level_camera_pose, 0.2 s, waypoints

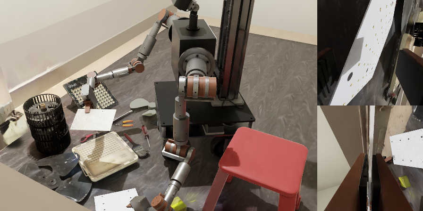R -397 1006 1410, 6 28 -96, 16 94 29, 3. L -128 1288 961, -61 61 51, -46 -79 39, 54. Base. Camera 1386, 0 56 83, 100 0 0
R401751602506528404516594529003 L468822490439561551454421539054 B500500500

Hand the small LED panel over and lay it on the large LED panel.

R401752603506529404515594529000 L469827490443567548449426543054
